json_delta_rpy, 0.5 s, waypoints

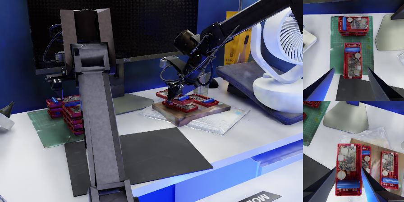R 459 -126 88, 52 15 -84, 27 -96 0, 60. L 551 181 122, 47 0 -88, -2 -100 -1, 80. Camera -327 438 427, 81 -48 -35, -51 -86 -1

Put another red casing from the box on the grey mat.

{"right": {"position": {"x": -102.0, "y": 178.5, "z": -35.4}, "rotation": {"roll": -1.6, "pitch": 2.6, "yaw": -10.4}, "grip": 0.54}, "left": {"position": {"x": -10.1, "y": 14.1, "z": 15.8}, "rotation": {"roll": 0.4, "pitch": 0.5, "yaw": 0.3}, "grip": 0.92}}
